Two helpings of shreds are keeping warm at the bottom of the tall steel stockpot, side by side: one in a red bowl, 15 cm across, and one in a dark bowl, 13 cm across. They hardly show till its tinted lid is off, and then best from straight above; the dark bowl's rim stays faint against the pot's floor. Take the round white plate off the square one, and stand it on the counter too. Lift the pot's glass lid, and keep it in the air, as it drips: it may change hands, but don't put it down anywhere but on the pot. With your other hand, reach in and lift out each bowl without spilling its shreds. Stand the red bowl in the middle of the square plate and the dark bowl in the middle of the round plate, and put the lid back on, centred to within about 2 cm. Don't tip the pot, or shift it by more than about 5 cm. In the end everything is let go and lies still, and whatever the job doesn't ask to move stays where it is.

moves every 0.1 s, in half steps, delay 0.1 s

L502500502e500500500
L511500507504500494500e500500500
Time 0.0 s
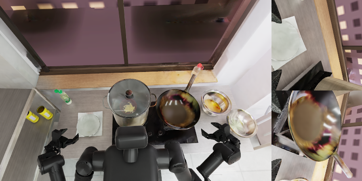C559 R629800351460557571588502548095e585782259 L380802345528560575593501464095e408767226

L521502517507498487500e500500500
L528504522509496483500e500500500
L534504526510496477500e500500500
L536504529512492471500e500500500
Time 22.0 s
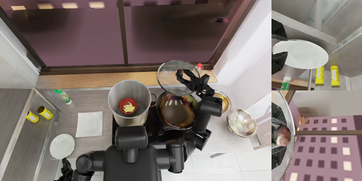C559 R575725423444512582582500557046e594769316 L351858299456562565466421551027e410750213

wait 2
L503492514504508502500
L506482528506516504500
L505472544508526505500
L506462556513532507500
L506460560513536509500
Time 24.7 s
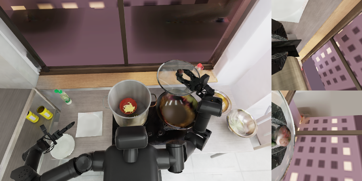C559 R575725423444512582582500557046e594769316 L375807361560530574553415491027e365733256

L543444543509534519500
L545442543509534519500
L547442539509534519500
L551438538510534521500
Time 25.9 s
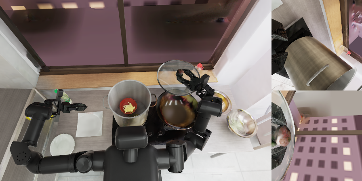C559 R575725423444512582582500557046e594769316 L407772380577558527559451436027e361721284

L573430515510530525500
L577432510510530527500
L581432508510530527500
L583432504510530529500
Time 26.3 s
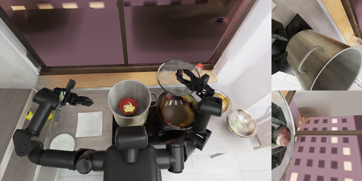C559 R575725423444512582582500557046e594769316 L422760382569571515552466422027e364713296

L584432500510528529500
L588430496512528529500
L588430494512528529500
L591430489512528529500
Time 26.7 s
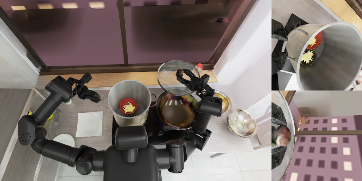C559 R575725423444512582582500557046e594769316 L439747382555583507541481411027e371701309

L593432487510526531500
L581442486510522525500
L567450489509518519500
L534472496505508512500e538452503
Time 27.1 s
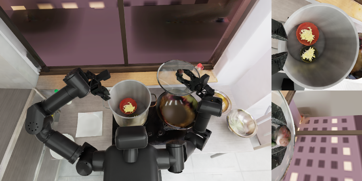C559 R575725423444512582582500557046e594769316 L456735379539592505527494404027e384686319

L510490499e516472495
L496498502
hold
hold
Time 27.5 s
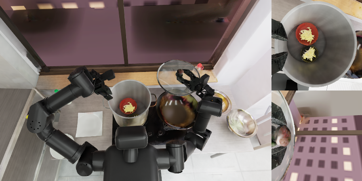C559 R575725423444512582582500557046e594769316 L459733379536593506525496403027e388680320

hold
L507516508498502502500e509498509
L522566526499508512500e533498534
L537636541498516526500e563504564
L549698539494526534500e590514586
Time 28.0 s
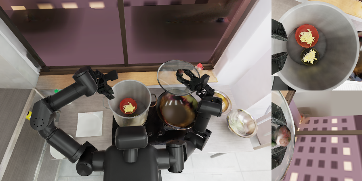C559 R575725423444512582582500557046e594769316 L461737382533594506523498403027e390680322

L550736526495532536500e611528594
L544752505497536536500e621544590
L537744481496538532500e624554577
L528716466498536526500e613558560
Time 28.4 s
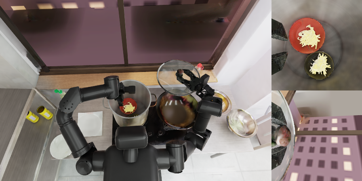C559 R575725423444512582582500557046e594769316 L472781390510599502501502400027e412684340

L516666467499528518500e589552540
L508602471499518510500e556534522
L499542488498506506500e523516508
L498510496
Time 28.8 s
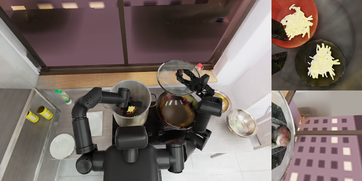C559 R575725423444512582582500557046e594769316 L477814384498600501480501402027e430694348

hold
hold
hold
L500508498
L500514498
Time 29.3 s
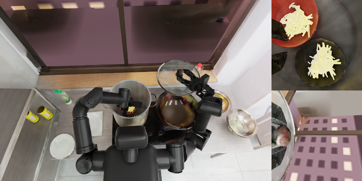C559 R575725423444512582582500557046e594769316 L477816384496600501480500402027e430695349

L500514500
L498514500e480530507
L498514500e476534508
L503514492
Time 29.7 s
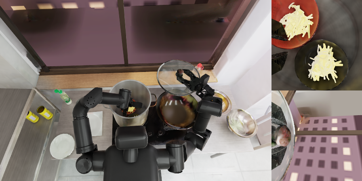C559 R575725423444512582582500557046e594769316 L476818384496600502480501402027e430698350

L504510494
L500508500
L498510500e484524503
L500510500e482526505
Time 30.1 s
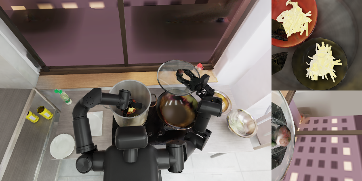C559 R575725423444512582582500557046e594769316 L477820384496600501480501402027e428701351

L503512492
L502510496
L498508500
L498508502
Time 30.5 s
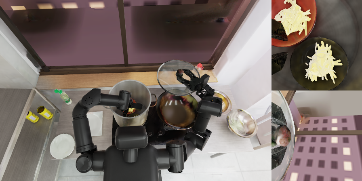C559 R575725423444512582582500557046e594769316 L477822383496600501480500402027e426705351

L498510500e486522503
L498510500e484526503
L502510494
L502504496498502498486
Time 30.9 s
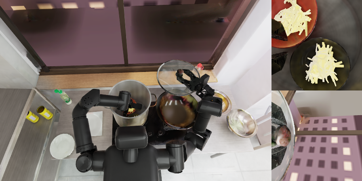C559 R575725423444512582582500557046e594769316 L477824384496600501480500402027e425708352

L500500500500500498486
L498500500500500500489
hold
hold
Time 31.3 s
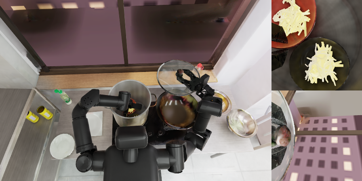C559 R575725423444512582582500557046e594769316 L477824384497600501479500402014e425709352

hold
hold
hold
L500500500500500500486
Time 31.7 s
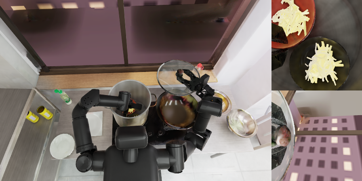C559 R575725423444512582582500557046e594769316 L477824383497600501479500402014e425709352

L500500500500500500486
L500500500500500500488
L500500500500500500488
L500500500500500500488
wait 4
L500486498
L502472498
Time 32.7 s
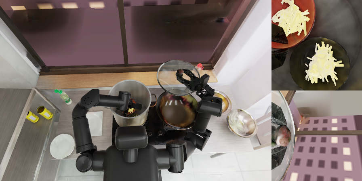C559 R575725423444512582582500557046e594769316 L477823384497600501479500402012e424708351

L504446494
L503428488502500498490
L503404486508506495493e458446477
L501386488513512491494
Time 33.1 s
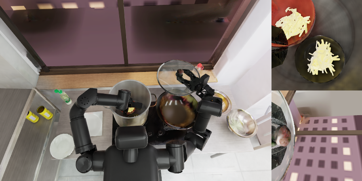C559 R575725423444512582582500557046e594769316 L477812381497600501478501402007e422701349

L503378490517518489494
L499376492517520491494
L502376496518522493494
L500376500518522495494
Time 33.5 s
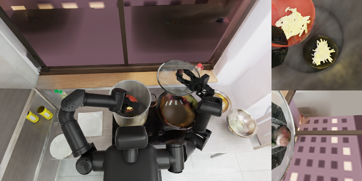C559 R575725423444512582582500557046e594769316 L477789378504599511467511406007e411688341

L494378504516524497494
L491378509516524497494
L479380518514520497494
L470382522512516499494
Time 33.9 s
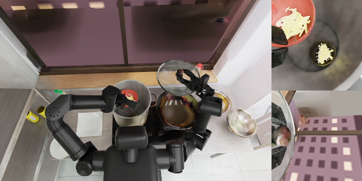C559 R575725423444512582582500557046e594769316 L475766378508598518451520415006e401677329

L454390531508510499494
L447396538504506500494
L435406543
L429412543500496498494
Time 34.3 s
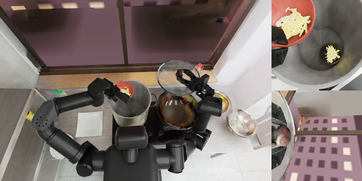C559 R575725423444512582582500557046e594769316 L466745383509598520444522420006e393674319

L421420544496490498494
L417424544496488498494
L429440537496488498494
L442452532496488496494
